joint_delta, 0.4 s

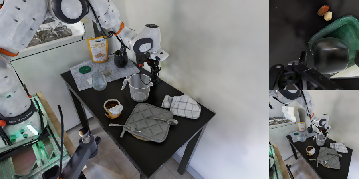R joints 5 50 -13 -88 10 143 26, 719 -77 30, 8 -6 -100, 59 81 0, 74. Camera 86 -670 691, 47 59 -66, 78 -63 -1

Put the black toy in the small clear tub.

R502495498492501503504448
